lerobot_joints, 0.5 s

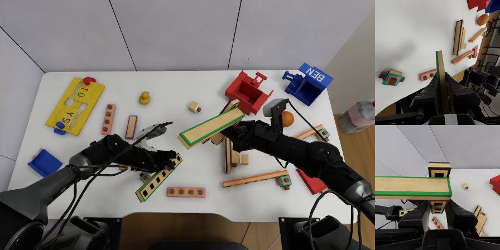R joints 23 65 -34 94 32 -71, 257 -75 277, 50 79 -35, 54 -60 -58, 31. L joints -25 83 -36 -51 42 8, 193 94 125, 1 -58 -81, 9 -81 58, 15. Camera 12 8 854, 40 3 -92, 0 -100 -4
{"right_j1.pos": 22.7, "right_j2.pos": 65.0, "right_j3.pos": -34.3, "right_j4.pos": 93.8, "right_j5.pos": 32.0, "right_j6.pos": -70.8, "right_grip.pos": 31, "left_j1.pos": -24.9, "left_j2.pos": 82.8, "left_j3.pos": -36.2, "left_j4.pos": -50.8, "left_j5.pos": 42.1, "left_j6.pos": 7.9, "left_grip.pos": 15}

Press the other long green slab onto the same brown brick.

{"right_j1.pos": 23.0, "right_j2.pos": 64.8, "right_j3.pos": -34.3, "right_j4.pos": 93.5, "right_j5.pos": 32.1, "right_j6.pos": -70.9, "right_grip.pos": 0, "left_j1.pos": -19.4, "left_j2.pos": 80.8, "left_j3.pos": -31.0, "left_j4.pos": -32.3, "left_j5.pos": 32.1, "left_j6.pos": 3.0, "left_grip.pos": 0}
